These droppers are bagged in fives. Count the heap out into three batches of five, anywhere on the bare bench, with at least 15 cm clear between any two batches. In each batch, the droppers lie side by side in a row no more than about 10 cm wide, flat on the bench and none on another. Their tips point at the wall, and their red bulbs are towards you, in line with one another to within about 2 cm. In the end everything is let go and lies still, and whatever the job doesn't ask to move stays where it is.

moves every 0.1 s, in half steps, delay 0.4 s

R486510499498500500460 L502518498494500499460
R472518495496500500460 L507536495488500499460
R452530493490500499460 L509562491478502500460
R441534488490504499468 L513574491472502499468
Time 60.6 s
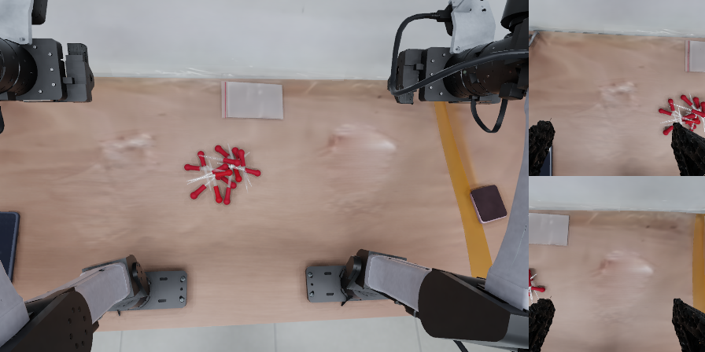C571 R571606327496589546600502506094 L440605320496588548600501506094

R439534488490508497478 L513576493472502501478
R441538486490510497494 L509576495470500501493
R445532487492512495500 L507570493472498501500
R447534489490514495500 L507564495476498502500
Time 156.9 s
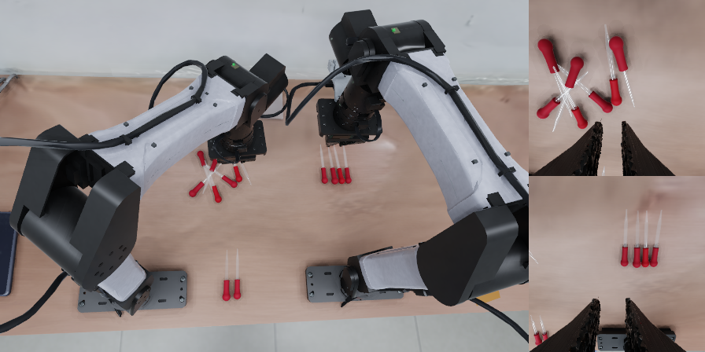C571 R548643318501600498600500504023 L503663315501600501599499517018

L490546499500492502500
L488530497
L488516495
L485514493
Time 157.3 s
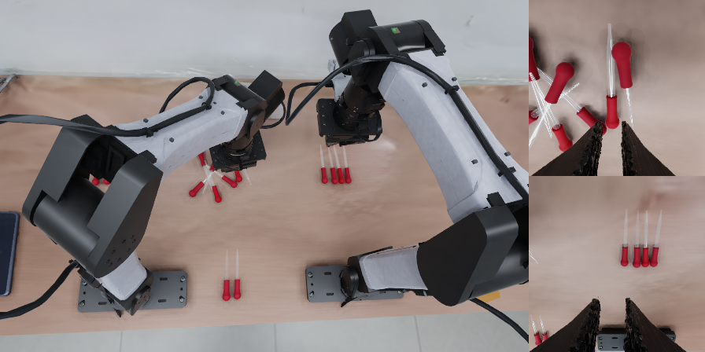C571 R548643318501600498600500504023 L503673315501600501596499527018

L483514490495498506500
L481514488495498506500
L485520491495498506500
L489526493
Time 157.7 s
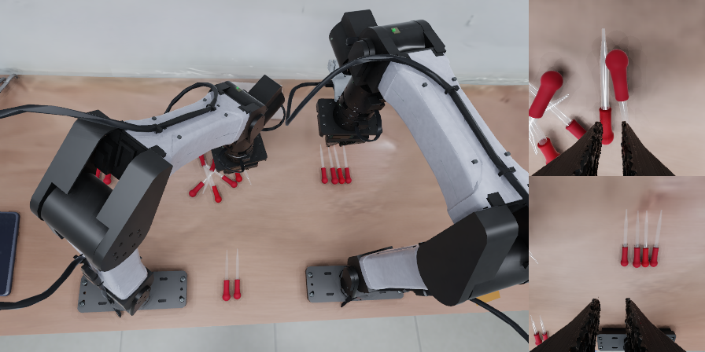C571 R548643318501600498600500504023 L504675316502600503596497528018

L496530498
L498530500
L500520502500500500488
L500512502502500498488
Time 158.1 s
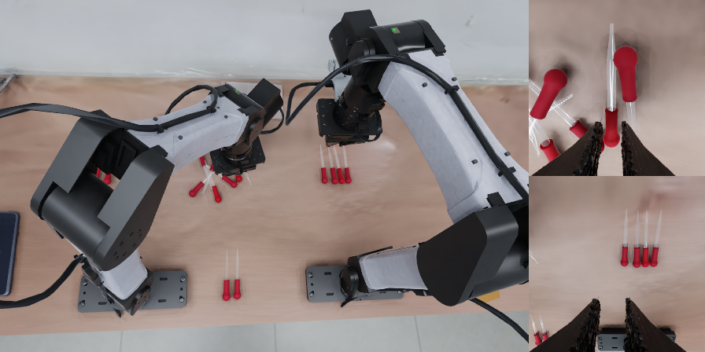C571 R548643318501600498600500504023 L503678315500600501596500528018

L500492502500500498494
L498480502
L494458499
L492436501
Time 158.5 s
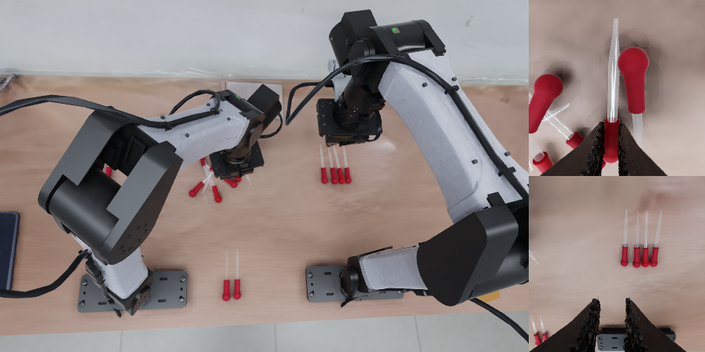C571 R548643318501600498600500504023 L502680315499600500596501528010

L472418499500502498500
L452406501502506496500
L428420497502510496500
L414440492500514498500
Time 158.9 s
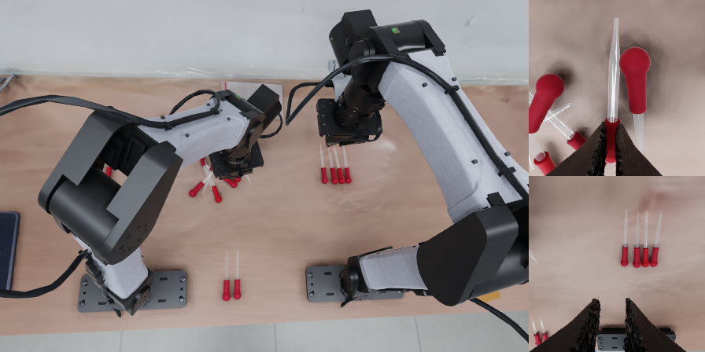C571 R548643318501600498600500504023 L502680314498600499596502528009

R482502494502500502495 L409464483498518500500
R465504487504498502495 L404480475494520501500
R442510478 L408476475496522502500
R425514469506498503500 L412468479498522500500
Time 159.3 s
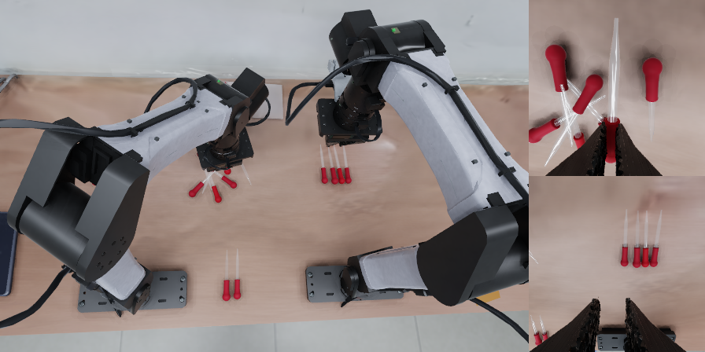C571 R548643318501600498600500504023 L494670317501600503596498529009

R421518460506502503500 L417454482498522498500
R424516459508504505500 L420446480498522500500
R425512463510506505500 L424440477498524500500
R425508465512508505500 L428436477498524500500
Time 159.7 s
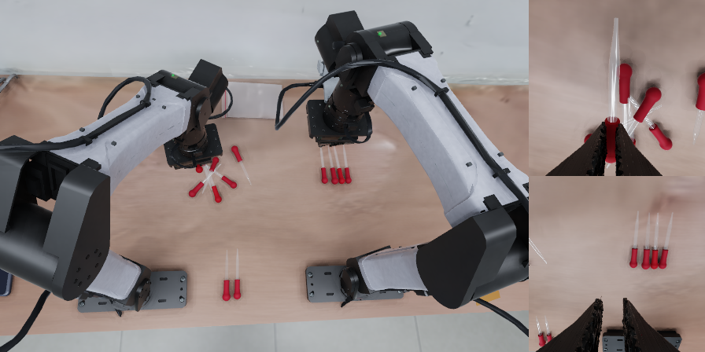C571 R540644317500600500600500508018 L479669316499600501597500526009

R425508467512508505500 L429430481500524498500
R427510467512508505500 L431426487500524498500
R431514467512508503500 L433424488502524498500
R431520469510508501500 L435424486500524498500
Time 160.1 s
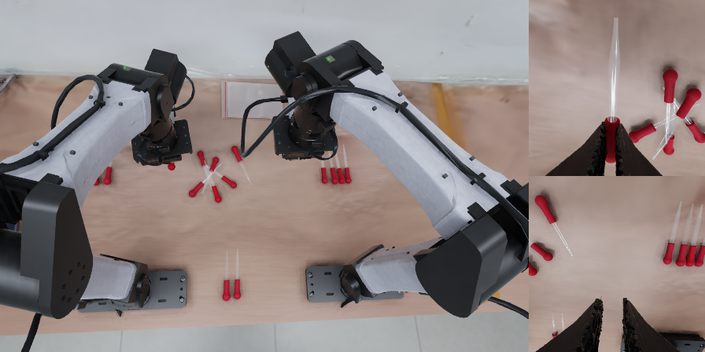C571 R526647311499600502599501511018 L466664314499600501598501521009

R432524471510508499500 L435424482500524498500
R436526476508508497500 L439428482500522498500
R455520488508508499500 L460442482500520498500
R460512494510508499500 L470448481500518498500
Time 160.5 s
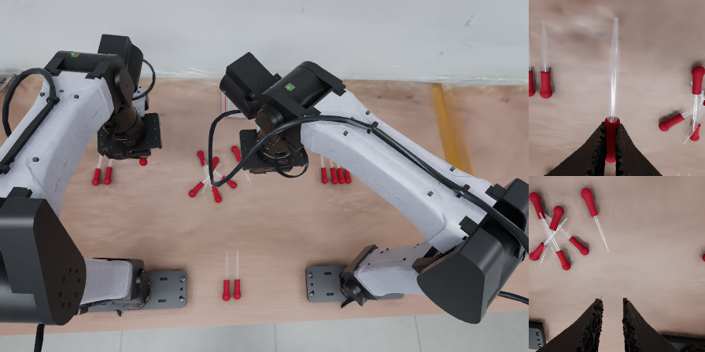C571 R512647305494600507599505512018 L454657315499600501599501516009

R462504500512506501500 L474452481500518498500
R460504496510504501500 L471452485502514498500
R464504497510504501500 L475454488502512498500
R476502500508504501500 L483462486502512498500
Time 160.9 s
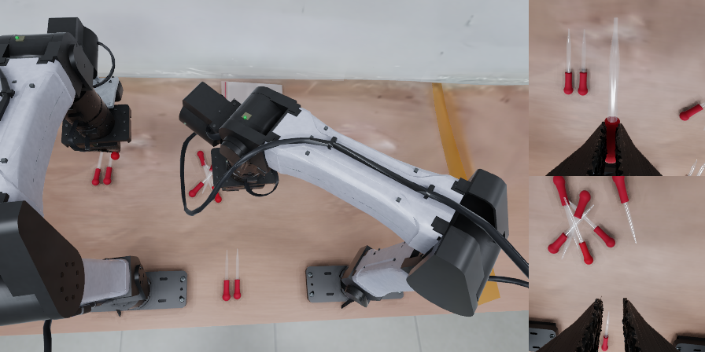C571 R504651300496600508599503511018 L445651314499600500599501510009

R480502502508504501500 L489466487502510498500
R482500502508502499500 L489468487500510498500
R482502502508502499500 L489466491502508498500
R482502500508502499500 L489466493502508498500
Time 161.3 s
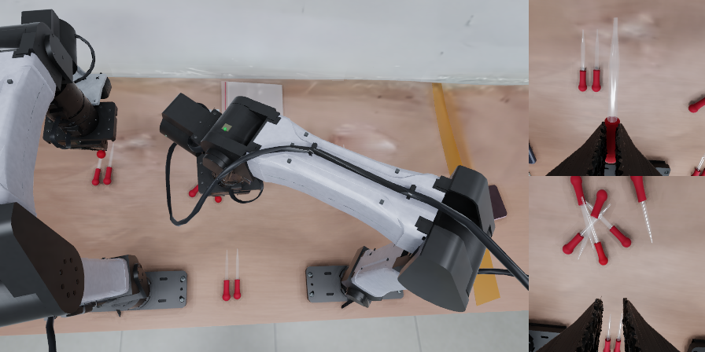C571 R498652298495599510599504511018 L441647314499600501600501507009

R482502500508502499500 L489470491502506498500
R486502503506502499500 L493472489500506498500
R489500505506502499500 L497476490500506498500
R497500506506502499500 L499478492500506498500
